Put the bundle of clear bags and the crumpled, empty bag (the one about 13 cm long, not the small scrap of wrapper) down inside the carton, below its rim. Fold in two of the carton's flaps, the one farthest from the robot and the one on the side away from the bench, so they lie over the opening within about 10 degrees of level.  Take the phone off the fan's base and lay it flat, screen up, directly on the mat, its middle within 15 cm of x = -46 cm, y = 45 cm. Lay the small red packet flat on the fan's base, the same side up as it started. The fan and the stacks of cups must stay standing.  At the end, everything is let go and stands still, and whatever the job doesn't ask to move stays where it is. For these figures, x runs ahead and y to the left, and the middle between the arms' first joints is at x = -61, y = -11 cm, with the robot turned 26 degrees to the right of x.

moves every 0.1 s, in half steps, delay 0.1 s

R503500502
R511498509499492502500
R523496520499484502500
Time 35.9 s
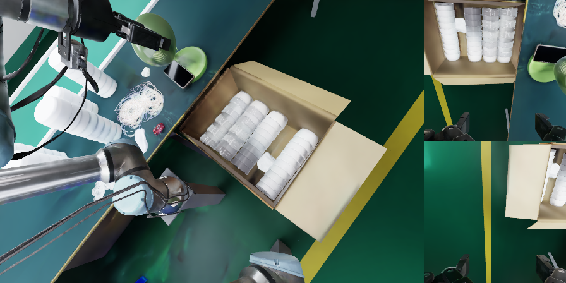C566 R572569229530588537421501562087 L445569335530587539422499562087

R539496533498474503500
R556496552497462505500
R572500568498452508500
R589508586497442510500
R605520604499434511500
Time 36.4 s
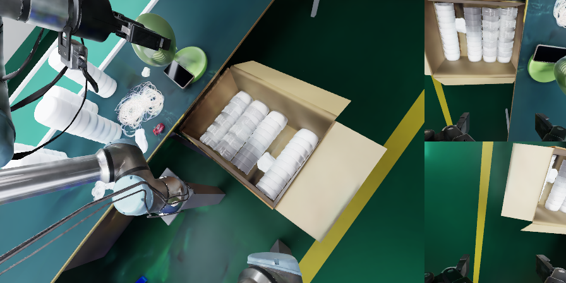C566 R577568233524589539415500552087 L445569335530587539422499562087

R617534623501426510500
R626554639503418511500
R632576658506414510500
R632602674508410511500
R628628688512408511500
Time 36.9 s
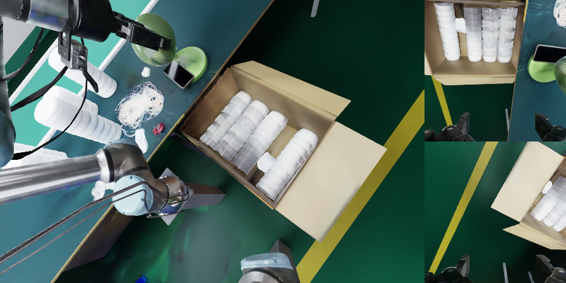C566 R596574253501589545401495513087 L445569335530587539422499562087

R595608649510428510500
R586630658513428510500
R577654666515428511500
R571686684519422511500
R552654648516438509500
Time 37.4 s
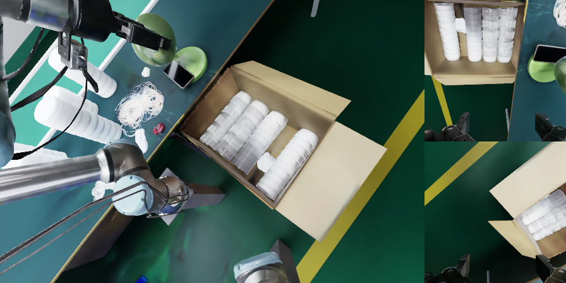C566 R610589275480587546404490475087 L445569335530587539422499562087

R540678655517436510500
R526698659522436510500
R515660625518450508500
R504684633520448509500
R491700635522448510500
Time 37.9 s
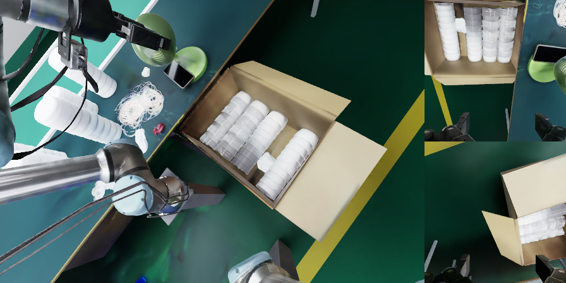C566 R618618301458580543420490441087 L445569335530587539422499562087

R478722641524444511500
R478680609518456508500
R468682603520458509500
R461678595518462508500
R455678589519462511500
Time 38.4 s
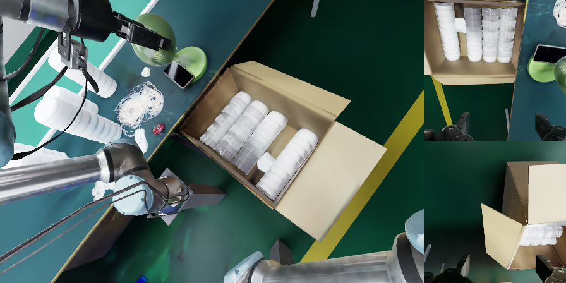C566 R616647320444574539438494422087 L445569335530587539422499562087

R451670580517466510500
R454646566516472509500
R465610547510478506500
R475572529507486504500
R486542517503492502500
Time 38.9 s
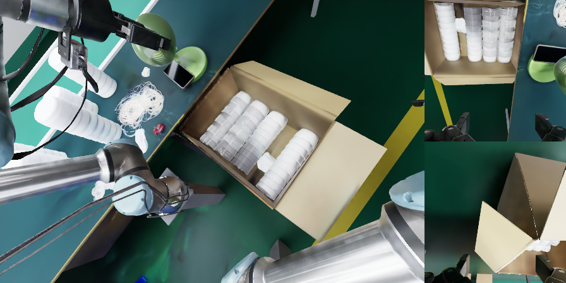C566 R610670331435568535451499413087 L445569335530587539422499562087

R491522509
R495512504
R496506503
R499504502
hold
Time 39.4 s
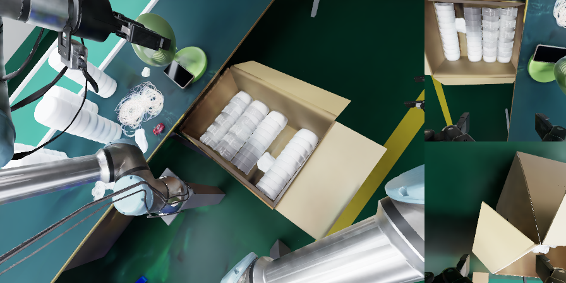C566 R608673332434567534454499411087 L445569335530587539422499562087

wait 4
L495502502500498500500
L481510510497492501500
L458522518496482500500
L427536528493470501500
L396554538490458501500
L364568543486446501500
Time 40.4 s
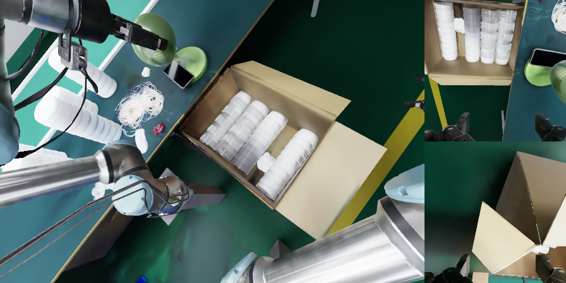C566 R608674332434567534454499411087 L442570337528588539419499559087

L331582541484434500500
L302594534479424500500
L277606522478414499500
L255616503477404496500
L308590496481424496500
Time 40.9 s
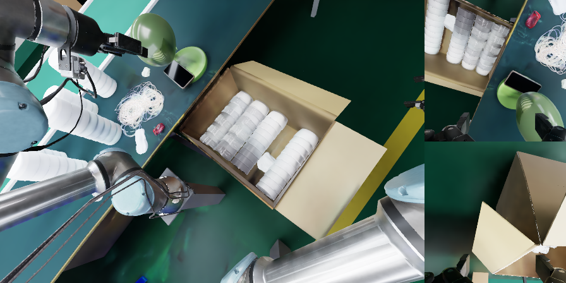C566 R608674332434567534454499411087 L415583343513591538403503525087

L296596476481418496500
L288602453481414494500
L267614425477402492500
L313592432483420493500
L309598407482414492500
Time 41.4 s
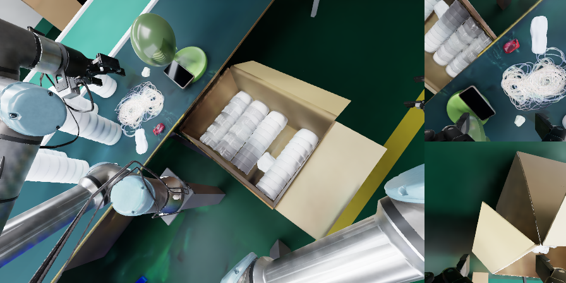C566 R608674332434567534454499411087 L386597341500595532401505485087

L312604381481408489500
L306614351479398488500
L350592375484418489500
L359594355484414489500
L372596339484410487500
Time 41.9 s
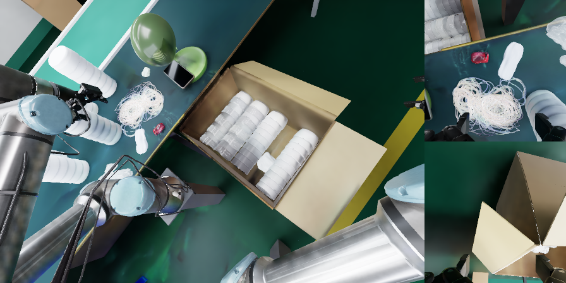C566 R608674332434567534454499411087 L354614322492598519423506437087

L378602317485404485500
L392604300484400484500
L413602296486400483500
L436594302486406483500
L458586316488412484500
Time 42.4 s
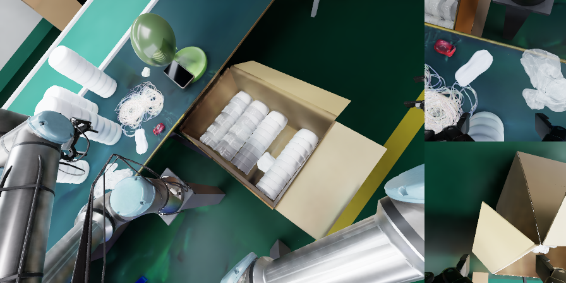C566 R608674332434567534454499411087 L336628296493599507462504408087

L476576338490422485500
L488564361493434487500
L497550391494448490500
L501536420497462494500
L502522451497476496500
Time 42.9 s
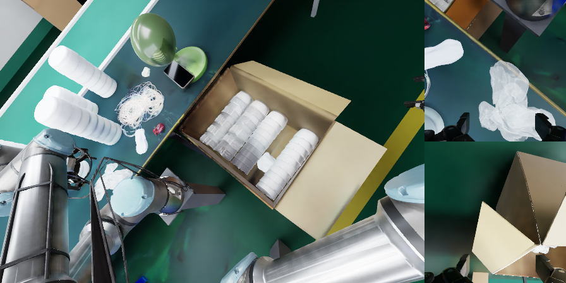C566 R608674332434567534454499411087 L332639273498600501500501400087

L502514471499486497500
L502506485499494497500
L499504493
hold
hold
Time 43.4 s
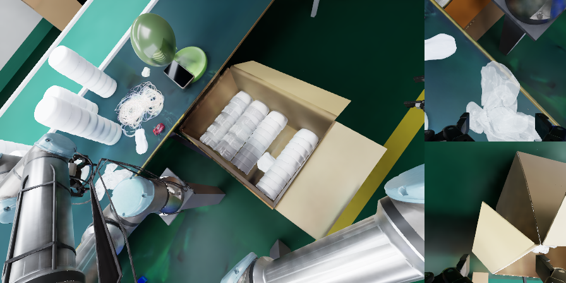C566 R608674332434567534454499411087 L332641268500600500508500400087

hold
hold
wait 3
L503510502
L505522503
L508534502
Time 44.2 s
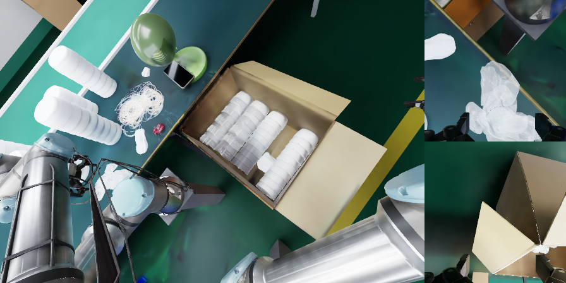C566 R608674332434567534454499411087 L332642268500600500508500400087

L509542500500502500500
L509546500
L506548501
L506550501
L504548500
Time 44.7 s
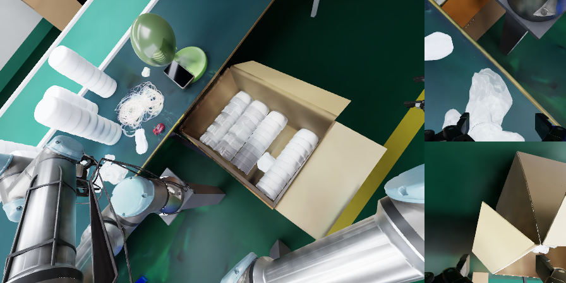C566 R608674332434567534454499411087 L333647268500600500507500400087

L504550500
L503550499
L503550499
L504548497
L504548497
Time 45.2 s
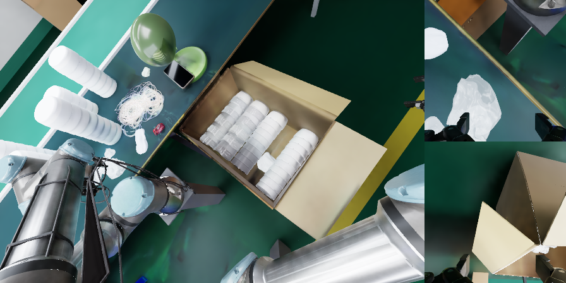C566 R608674332434567534454499411087 L333654268500600500507500400087

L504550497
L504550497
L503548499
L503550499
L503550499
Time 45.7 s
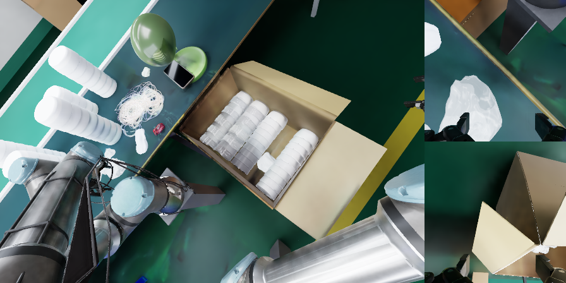C566 R608674332434567534454499411087 L333660268500600500507500400087

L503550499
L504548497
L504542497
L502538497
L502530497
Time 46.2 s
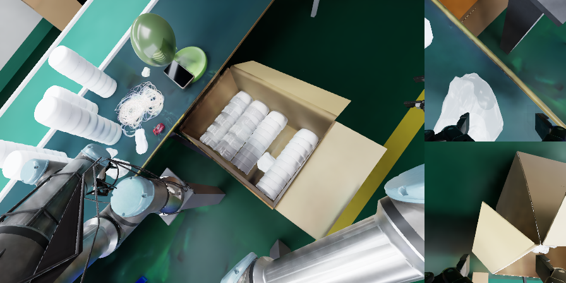C566 R608674332434567534454499411087 L333668269500600501507501400088

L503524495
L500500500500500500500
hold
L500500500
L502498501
